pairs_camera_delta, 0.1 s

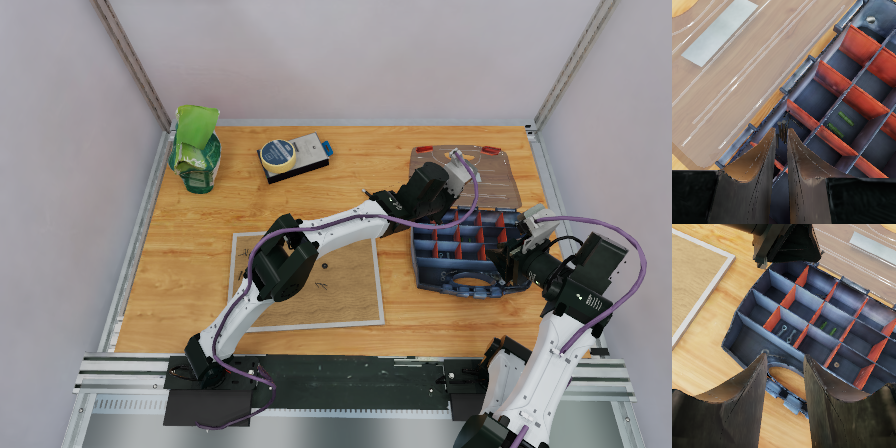R 323 53 819, -45 -49 75, 87 -45 23, 30. L 273 -51 988, 74 -22 64, 57 71 -41, 8. Camera 969, -2 -49 -87

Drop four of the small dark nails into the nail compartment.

R: position x=+0 y=+0 z=+0 rotation rx=-0.1 ry=+0.0 rz=+0.1 grip=+1 | L: position x=+10 y=+2 z=+7 rotation rx=+1.2 ry=+1.7 rz=-0.4 grip=-5
